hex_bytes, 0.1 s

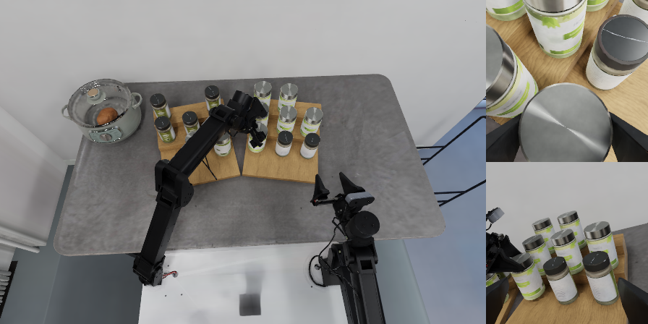R 266 765 345, -24 2 97, 92 34 22, 88. L 58 841 561, 52 81 29, 45 3 -89, 65. Camera 976, 0 89 46, 100 0 0

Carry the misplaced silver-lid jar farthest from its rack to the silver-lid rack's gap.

8008008008008008000007DB8028268037F4805B9F
